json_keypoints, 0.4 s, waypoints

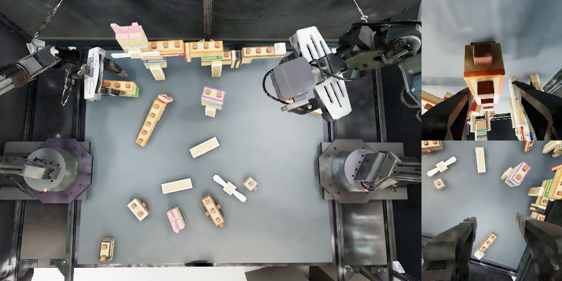R 145 -150 374, -7 39 -92, 92 39 9, 48. L 272 266 57, -2 -51 -86, 100 -6 1, 48. Camera 0 0 850, 11 -2 -99, 0 -100 2
{"right": {"points": [154.1, -196.2, 483.9, 114.0, -163.2, 370.4, 176.4, -136.5, 376.7]}, "left": {"points": [274.5, 327.1, 160.9, 306.1, 264.4, 57.7, 237.9, 268.3, 57.0]}}

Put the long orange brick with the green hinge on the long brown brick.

{"right": {"points": [154.1, -196.2, 483.8, 113.7, -163.4, 370.3, 176.7, -136.3, 376.6]}, "left": {"points": [270.7, 328.2, 157.4, 301.1, 265.6, 53.6, 231.5, 270.0, 54.1]}}
